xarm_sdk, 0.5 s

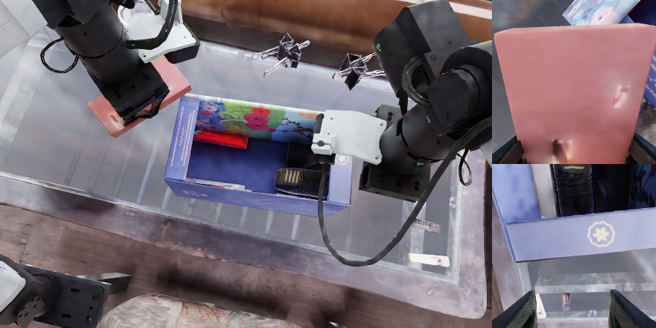R 281 -152 181, 0 0 -100, 100 -1 0, 50. L 317 189 186, 5 -2 -100, -66 -75 -2, 62. Camera 124 4 625, 28 3 -96, 21 -98 3
right.set_servo_cartesian([280.7, -152.2, 181.0, -179.8, -0.2, 89.3])
right.set_gripper_position(431)
left.set_servo_cartesian([316.8, 189.5, 185.9, -179.0, -3.1, -41.0])
left.set_gripper_position(534)

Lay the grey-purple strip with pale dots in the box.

right.set_servo_cartesian([267.6, -273.8, 122.4, -179.8, 0.1, 87.8])
right.set_gripper_position(353)
left.set_servo_cartesian([290.2, 58.5, 188.0, -177.3, -4.1, -76.8])
left.set_gripper_position(489)
